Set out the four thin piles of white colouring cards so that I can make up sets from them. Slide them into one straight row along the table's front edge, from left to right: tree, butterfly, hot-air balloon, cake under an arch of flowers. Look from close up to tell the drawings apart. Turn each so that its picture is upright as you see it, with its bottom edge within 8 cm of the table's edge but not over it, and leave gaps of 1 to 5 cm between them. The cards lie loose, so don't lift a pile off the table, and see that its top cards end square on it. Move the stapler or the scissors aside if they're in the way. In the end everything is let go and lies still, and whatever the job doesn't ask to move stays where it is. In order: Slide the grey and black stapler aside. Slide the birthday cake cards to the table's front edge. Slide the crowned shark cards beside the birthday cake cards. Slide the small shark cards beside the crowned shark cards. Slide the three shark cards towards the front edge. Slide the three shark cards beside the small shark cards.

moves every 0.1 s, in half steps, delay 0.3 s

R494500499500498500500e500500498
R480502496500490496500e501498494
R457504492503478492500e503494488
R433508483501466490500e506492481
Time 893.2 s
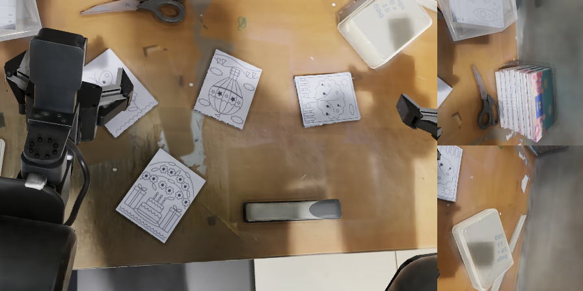C572 R626648311474559576595502532107e628638195 L489647306507557582600500491106e479642189

R417514469499458488500e506490479
R400518454497450486500e507486473
R390528434494442483500e507484469
R386534416492436483500e507482467
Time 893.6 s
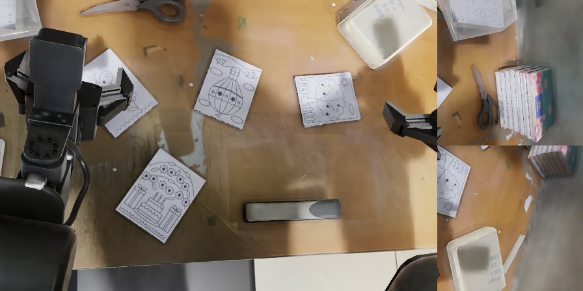C572 R616649308464561571587495548107e628637192 L489647306507557582600500491106e479642189

R388540396488434481500e508480465
R400542381484436478500e507480467
R412538374482436480500e507480469
R430534374482440482500e507480471
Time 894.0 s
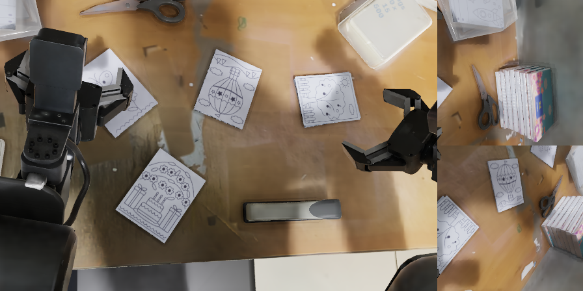C572 R595654294447569548558488581107e630634186 L489647306507557582600500491106e479642189

R450528382484448482500e505480472
R464522398486456484500e504482476
R478514423489468489500e504488484
R489508455493482493500e503492490
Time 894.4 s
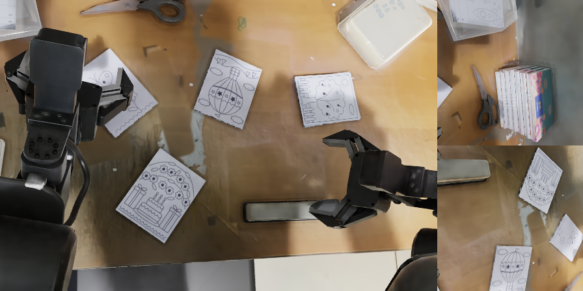C572 R579662269445582514515493599107e631630180 L489647306507557582600500491106e479642189

R494502481496492498500e502498498
R496500496
hold
hold
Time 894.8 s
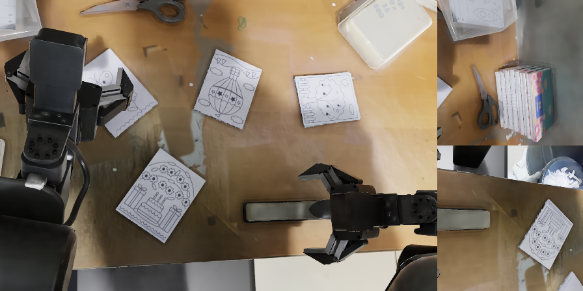C572 R575665255450587498495500600107e632628177 L489647306507557582600500491106e479642189

hold
R505508509500500500481
R510516517500500500481
R513524513500500498467e536496520
R509526507500500498477e541490516
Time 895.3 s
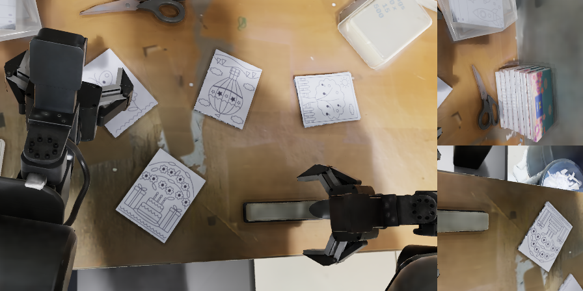C572 R575665255450586497494500600105e632628178 L489647306507557582600500491106e479642189

R506524499500500500487
R504520498
R504514498
R504510500498500500483e517496510
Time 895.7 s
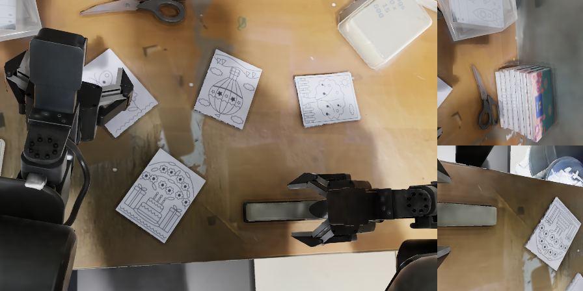C572 R576669257450587498494499600070e637627181 L489647306507557582600500491106e479642189

R504510500500500500483e521494510
R504512500500500498488
R502512496
R502508498
